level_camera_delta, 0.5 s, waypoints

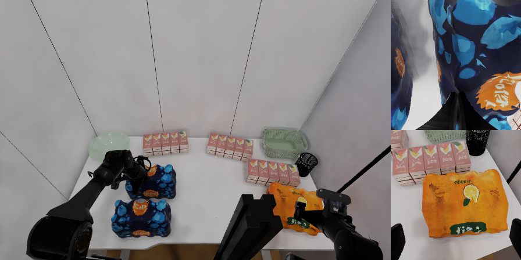R 400 617 254, 20 71 68, 96 1 -29, 99. L -179 719 411, 19 95 23, -1 -23 97, 0. Camera 891, 2 72 70, 100 -3 0

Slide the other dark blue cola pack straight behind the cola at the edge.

R500500500500500500501 L493515503498499503553
